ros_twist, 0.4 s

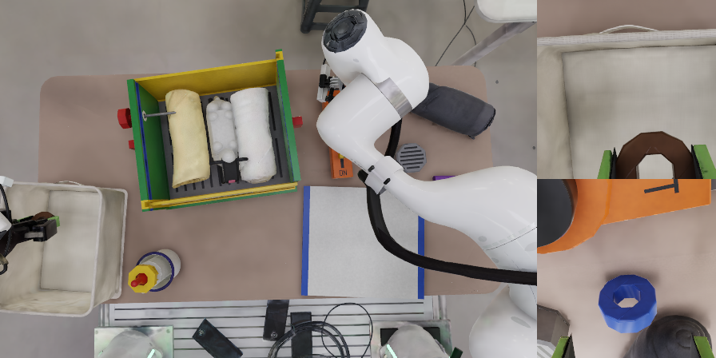R 671 -272 83, -6 -45 -89, 99 -13 0, 74. L 407 467 185, 17 0 -99, -1 -100 -1, 48. Camera 451 -5 845, 6 1 -100, -2 -100 -1

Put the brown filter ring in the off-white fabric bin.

right_twist: {linear: {x: 0.000, y: 0.000, z: 0.000}, angular: {x: 0.00, y: 0.00, z: 0.00}}
right_gripper: {position: 0.075}
left_twist: {linear: {x: 0.004, y: 0.015, z: -0.042}, angular: {x: 0.00, y: 0.00, z: 0.00}}
left_gripper: {position: 0.008}
